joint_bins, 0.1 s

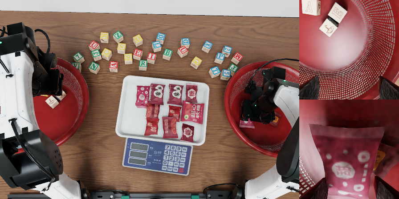R joints -14 104 62 -50 0 -10, 287 -328 34, -3 0 -100, -9 -100 0, 49. L joints 16 104 98 -84 0 16, 321 343 185, 0 0 -100, 0 -100 0, 63. Camera 27 70 913, 35 -4 -94, -1 -100 4

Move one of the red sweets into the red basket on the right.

128 128 128 128 128 128 127 128 128 128 128 128 128 158
